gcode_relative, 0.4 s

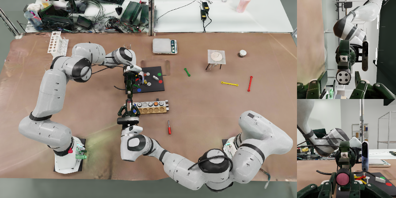R 244 151 174, 100 4 1, 4 -100 0, 29. L 271 149 171, -100 -3 0, 0 0 100, 55. Camera -300 28 1286, 45 0 -89, 0 -100 0

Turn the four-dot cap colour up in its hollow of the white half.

T1 G91 G1 X-5.1 Y-0.4 Z0.0 A0.0 B0.0 C0.0 S0.2
T2 G91 G1 X13.4 Y-0.3 Z-0.3 A0.1 B0.0 C0.1 S56.1
